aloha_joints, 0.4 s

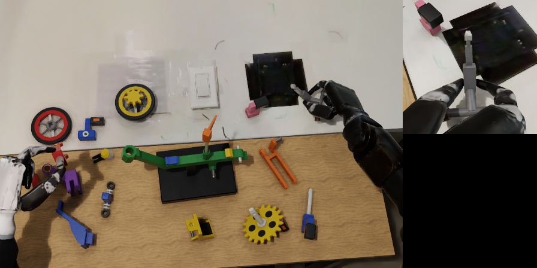R joints -55 -43 65 38 26 15 -4, 607 -289 35, 33 60 -73, 87 -49 0, 13, tips 15 91 168, 13 124 187, 6 91 124, -8 97 116, -31 110 118. L joints -16 23 20 -12 12 -6 -26, 450 247 236, 44 -88 -17, 78 28 57, 31, tips -12 94 163, -12 148 170, -3 110 116, 11 112 111, 35 114 109. Camera 139 15 1118, 35 -4 -94, -12 -99 0
[-0.281, 0.405, 0.350, -0.217, 0.204, -0.097, -0.454, 0.33, -0.012, 0.094, 0.163, -0.012, 0.148, 0.170, -0.003, 0.110, 0.116, 0.011, 0.112, 0.111, 0.035, 0.114, 0.109, -0.966, -0.749, 1.131, 0.665, 0.454, 0.266, -0.067, 0.13, 0.015, 0.091, 0.168, 0.013, 0.124, 0.187, 0.006, 0.091, 0.124, -0.008, 0.097, 0.116, -0.031, 0.110, 0.118]

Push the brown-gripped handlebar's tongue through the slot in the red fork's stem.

[-0.310, 0.362, 0.253, -0.159, 0.187, 0.104, -0.498, 0.00, -0.012, 0.094, 0.163, -0.012, 0.148, 0.170, -0.003, 0.110, 0.116, 0.011, 0.112, 0.111, 0.035, 0.114, 0.109, -0.989, -0.759, 1.192, 0.659, 0.515, 0.258, -0.091, 0.00, 0.015, 0.091, 0.168, 0.013, 0.124, 0.187, 0.006, 0.091, 0.124, -0.008, 0.097, 0.116, -0.031, 0.110, 0.118]
